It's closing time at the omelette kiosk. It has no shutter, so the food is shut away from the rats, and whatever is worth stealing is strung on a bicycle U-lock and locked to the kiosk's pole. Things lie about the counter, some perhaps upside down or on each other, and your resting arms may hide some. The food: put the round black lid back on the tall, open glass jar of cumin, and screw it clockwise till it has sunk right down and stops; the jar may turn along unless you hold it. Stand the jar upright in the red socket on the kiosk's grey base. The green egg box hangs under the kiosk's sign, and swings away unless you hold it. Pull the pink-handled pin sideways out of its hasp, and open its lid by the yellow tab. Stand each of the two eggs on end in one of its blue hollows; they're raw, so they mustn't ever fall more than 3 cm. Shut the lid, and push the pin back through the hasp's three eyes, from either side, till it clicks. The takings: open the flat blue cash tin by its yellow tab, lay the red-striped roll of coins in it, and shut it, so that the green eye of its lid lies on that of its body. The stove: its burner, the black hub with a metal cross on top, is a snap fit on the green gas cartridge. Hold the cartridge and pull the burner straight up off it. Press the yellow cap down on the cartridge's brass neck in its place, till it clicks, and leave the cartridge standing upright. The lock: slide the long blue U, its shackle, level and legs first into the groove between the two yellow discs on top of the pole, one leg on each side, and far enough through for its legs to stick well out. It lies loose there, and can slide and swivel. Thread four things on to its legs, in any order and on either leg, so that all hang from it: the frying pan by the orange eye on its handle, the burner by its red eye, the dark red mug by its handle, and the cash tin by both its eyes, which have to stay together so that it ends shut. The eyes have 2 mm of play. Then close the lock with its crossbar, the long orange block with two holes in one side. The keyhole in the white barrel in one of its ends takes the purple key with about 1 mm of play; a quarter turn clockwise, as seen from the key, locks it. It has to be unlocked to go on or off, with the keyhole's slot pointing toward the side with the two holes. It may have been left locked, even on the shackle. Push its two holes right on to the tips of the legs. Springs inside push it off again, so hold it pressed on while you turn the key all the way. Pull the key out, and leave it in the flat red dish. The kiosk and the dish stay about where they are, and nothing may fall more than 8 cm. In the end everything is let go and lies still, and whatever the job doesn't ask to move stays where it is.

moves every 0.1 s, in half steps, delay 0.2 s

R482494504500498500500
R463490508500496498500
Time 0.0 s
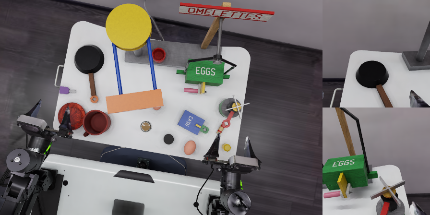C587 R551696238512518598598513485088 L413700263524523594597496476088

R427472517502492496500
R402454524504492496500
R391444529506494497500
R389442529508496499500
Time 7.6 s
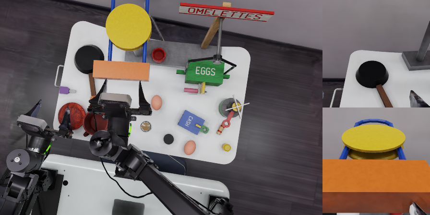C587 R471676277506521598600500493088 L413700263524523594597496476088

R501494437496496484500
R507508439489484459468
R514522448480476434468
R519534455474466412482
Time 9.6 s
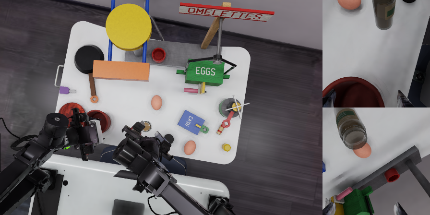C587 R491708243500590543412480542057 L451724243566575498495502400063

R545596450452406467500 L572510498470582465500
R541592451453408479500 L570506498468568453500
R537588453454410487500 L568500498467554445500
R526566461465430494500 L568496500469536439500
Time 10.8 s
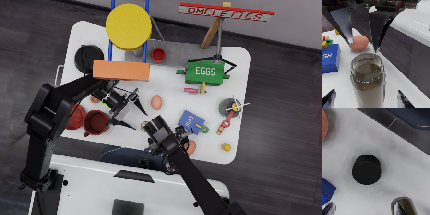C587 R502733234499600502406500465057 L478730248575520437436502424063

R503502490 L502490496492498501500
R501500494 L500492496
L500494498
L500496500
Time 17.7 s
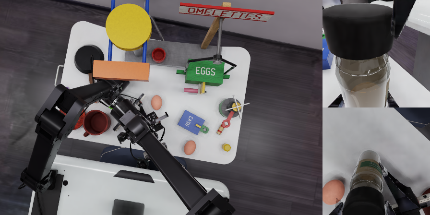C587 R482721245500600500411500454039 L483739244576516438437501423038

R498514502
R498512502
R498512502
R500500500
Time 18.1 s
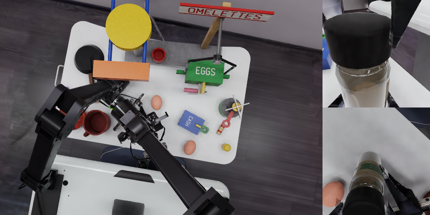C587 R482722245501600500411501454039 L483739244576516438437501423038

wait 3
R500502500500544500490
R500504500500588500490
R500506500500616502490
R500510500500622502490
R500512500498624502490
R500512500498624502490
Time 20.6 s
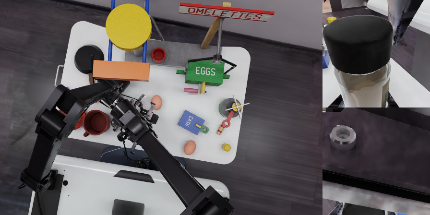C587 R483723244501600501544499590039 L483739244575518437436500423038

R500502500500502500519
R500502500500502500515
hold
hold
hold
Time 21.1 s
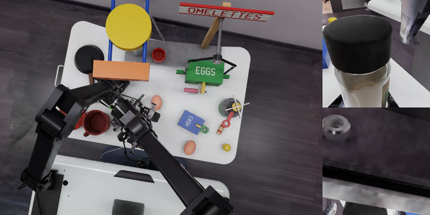C587 R483724244501600501546499589056 L483739244576517437436500423038

hold
R500486502
R500474500
R517452506508510503468
R534436512519520506468
R568438530538542516482 L502486500
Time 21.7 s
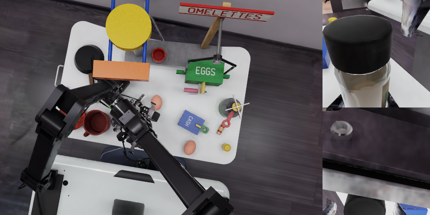C587 R483720244500600502547498588043 L483739244576517437436500423038

R594450543553560522500 L504476500
R604470558562570529500 L521446489500496500490
R600484567568574534500 L542414481498494496490
R599508569569574538500 L553404488497486492490
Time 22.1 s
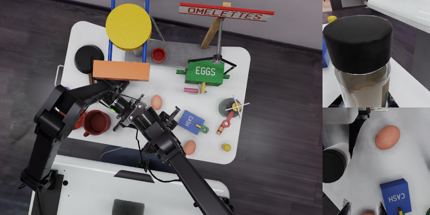C587 R504711250494593537578481559025 L484736242576521438437500422038

R599520575571574540500 L544414497493478493490
R595522575571572540500 L506440534493462495490
R593516576573570540500 L473456564497452494490
R570500562560552533500 L449470582497444494490
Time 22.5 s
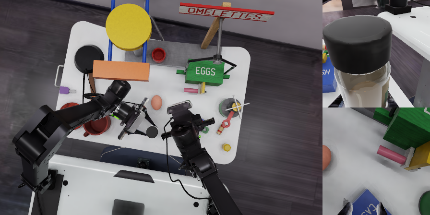C587 R522719258501573568598484515025 L489725241584520450449500414038

R548490547547536525500 L444472587501444494490
R520482530530518515500 L466472587503444494490
R508484515515508506500 L486472584505444493490
R501486508506502503500 L510470585505442493490
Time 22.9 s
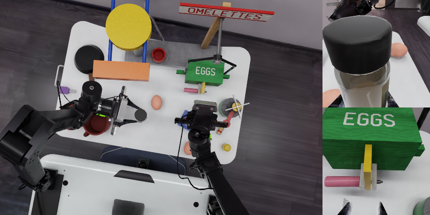C587 R532722266512553584599498487025 L478724258597520486486498401038

R501492506 L524474588503440494490
R501492506 L532474587503440494490
R500494504 L532474587505440493490
R498494504 L531472589505438493490
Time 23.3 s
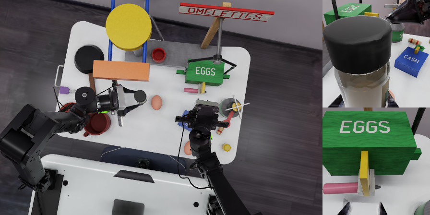C587 R532721267512552585599499486025 L482723275594521528529499404038

R498494504 L529470589505438493490
R500496502 L526468588505438493490
L524472588504436496490
L524474586504436496490
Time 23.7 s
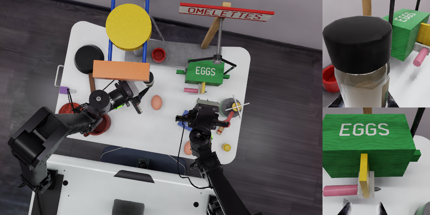C587 R532720267512551585599500486025 L487721289579520558560500420038

L522474586503436494490
L519478578503440494490
L517480573503444494490
L510492549503460494490
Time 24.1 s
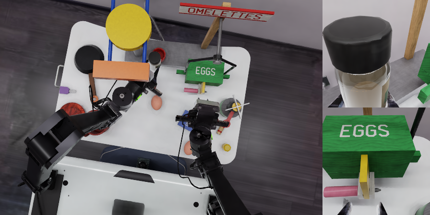C587 R532720267512551585599500486025 L493720306546521586588502453038

L504500530503476494490
L502500516504488496490
L505492507505494493490
L507480505507498491490
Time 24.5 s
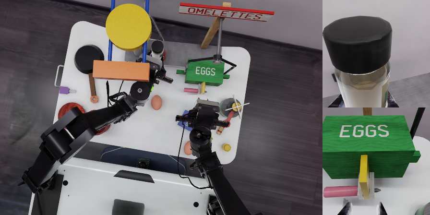C587 R533720267512551585599500486025 L493724311533522592594503465038

L506472503507498491490
L506468503507500491490
L506468503507498491490
L506468503507500491490
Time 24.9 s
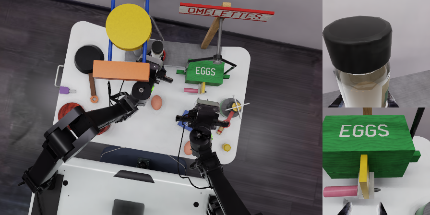C587 R533720267512551585599500486025 L493726311533523592594503466038

L506468503507498491490
L506472503505500493490
L504478504505500495490
L502486502
L500494502
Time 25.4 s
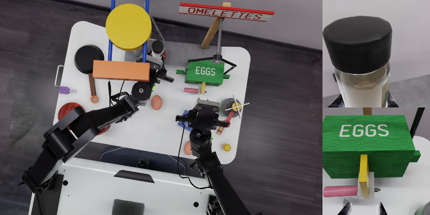C587 R533720267512551585599500486025 L494723312533519592594501466038

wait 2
L500502502
L500504502498498500490
L500510502
L500518502
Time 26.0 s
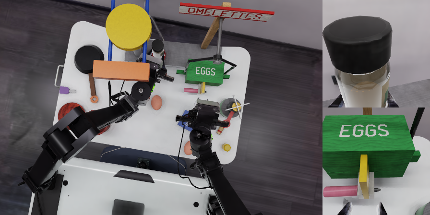C587 R533720267512551585599500486025 L494721312533518593594500466038

L500518500
L498524498
L498526498
L498526498
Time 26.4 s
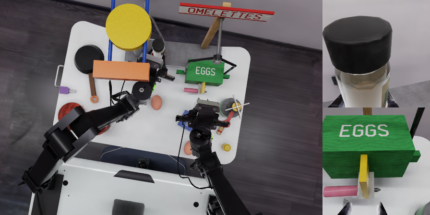C587 R533720267512551585599500486025 L494722312533518593594500467038

L498524500
L500522500
L500522500
L498524500
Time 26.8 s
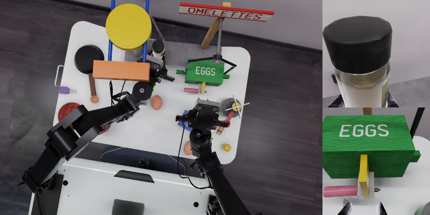C587 R533720267512551585599500486025 L494725312533518593594500467038

L498524500
L498522500
L498524500
L500526498
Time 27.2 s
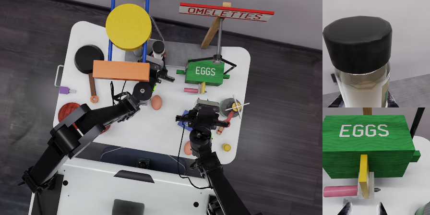C587 R533720267512551585599500486025 L494728313532518593594500467038

L500526498
L500524500
L500524500
L500522498
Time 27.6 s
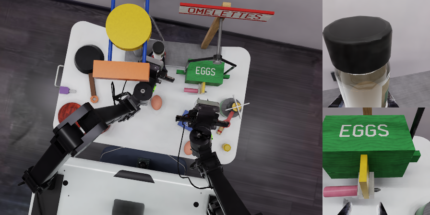C587 R533720267512551585599500486025 L494730313532518593594501467038

L498520498
L500518500
L500514500
L500512498
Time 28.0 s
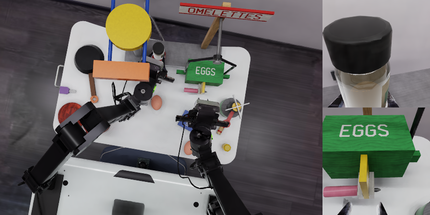C587 R533720267512551585599500486025 L494732313532518593595501467038

L500512498
L500512498
L500512498
L500510498
L500504498
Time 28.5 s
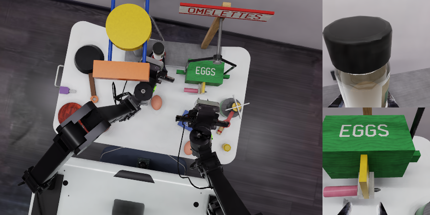C587 R533720267512551585599500486025 L494733313532518593594501467038

hold
hold
L500502500498500502523
L500502500498500502523
L498504500498500502519
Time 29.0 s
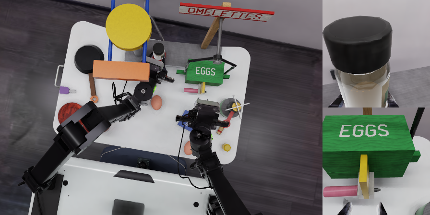C587 R533720267512551585599500486025 L494733313532519593594501467041

L498504498
L498504498
L498504500
hold
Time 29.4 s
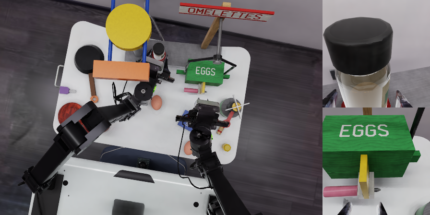C587 R533720267512551585599500486025 L494733313532519593594501467060

L497500488
L493496477
L489490455497502494500
L487484439497502488500
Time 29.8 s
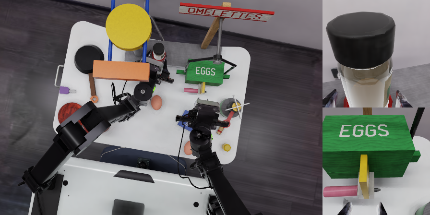C587 R533720267512551585599500486025 L493734311532520592594502467060

L500480434482506464465
L512478432469510443465
L526480432451512425479
L532486432440514418500
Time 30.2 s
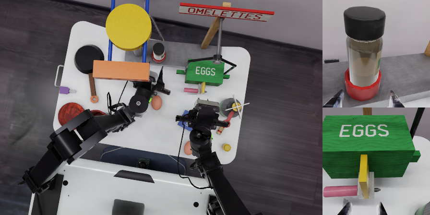C587 R533720267512551585599500486025 L492730298540523589591480464030

L536490429430514418500
L536492429422512421500
L536494433417508427500
L537496437411508432500
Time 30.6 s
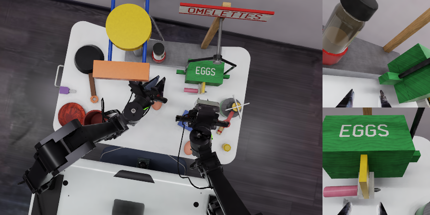C587 R533720267512551585599500486025 L499727286561531573563425479026

L539506455408506440500
L543512469405504445500
L542516481406500453500
L539518487407500459500
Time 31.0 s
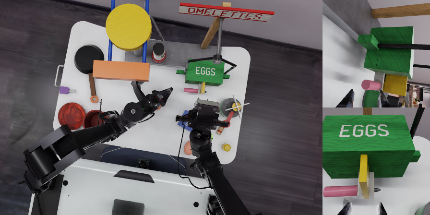C587 R533720267512551585599500486025 L508725276579538548524409533026

L527524489424500473500
L519522490446500482500
L511516491471500491500
L504512496488500497500
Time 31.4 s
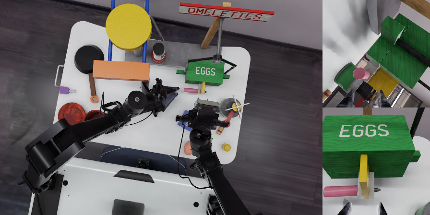C587 R533720267512551585599500486025 L512727276585540534508426567026

L502510498
L500510500
L500510498
L500510498
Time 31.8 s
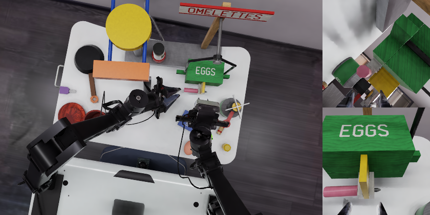C587 R533720267512551585599500486025 L513727276586540532507429570026

L500506498
hold
hold
hold
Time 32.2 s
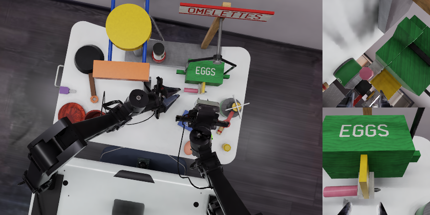C587 R533720267512551585599500486025 L512728275585541532507430571026

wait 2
R497502510502498500500 L506502501
R494504521502496500500 L510504503
R498510532 L521510506
R500512538 L529514509
R504516538 L531516510
R504516538 L531516510
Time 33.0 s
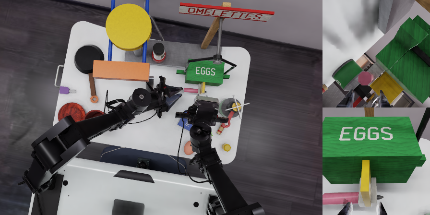C587 R533723273511551585599500487025 L517730277586541531508430571026

R502512530 L523512509
R500506520 L515508506
R499502512 L507504505
R499500506 L502500504
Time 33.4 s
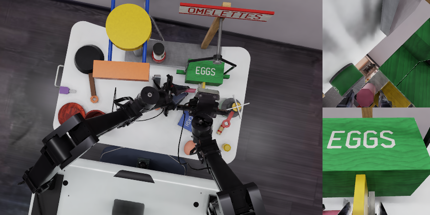C587 R534725277511550586599500487025 L521732278586541531508430571026

R498500502500498498482 L500500502500498500474
R500500502500498498482 L500500502500498500474
R498500502500498498493 L500500502500498500486
L498500502500498500486
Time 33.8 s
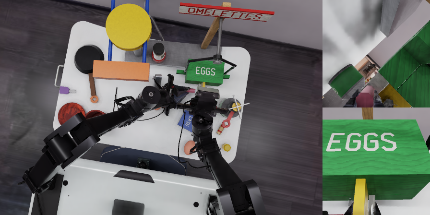C587 R533725278510550586599500488008 L522732278586541531508430571015

L500500502500498500486
hold
L492500503
L486500504
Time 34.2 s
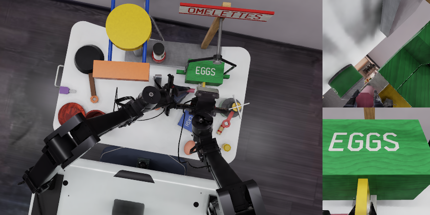C587 R533725278510550586599500488008 L522732278586541531507430571015

L474500503
L466502502
R506500501 L472502501
R508500501 L476502501
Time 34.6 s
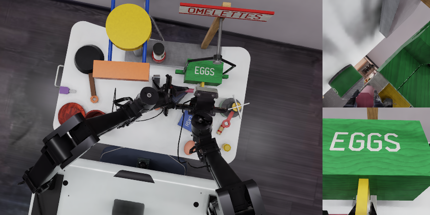C587 R532725278508550586599501490008 L518732278586540532506430571015

R508500501 L476500501
R508500499 L478500501
R508500499 L480502500
R506500501 L484500500
